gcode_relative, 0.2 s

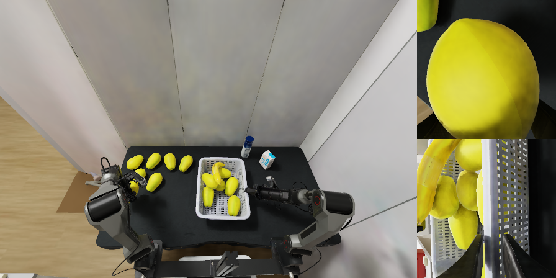R 260 -166 104, 38 77 -52, -3 -55 -83, 14. L 246 449 93, -3 4 -100, -58 -82 -2, 64. Camera -125 70 977, 64 -3 -76, -2 -100 3

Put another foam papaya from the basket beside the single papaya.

T1 G91 G1 X0.0 Y0.0 Z0.0 A0.0 B0.0 C0.0 S5.5
T2 G91 G1 X-1.8 Y18.4 Z-13.2 A0.5 B0.2 C0.8 S45.5
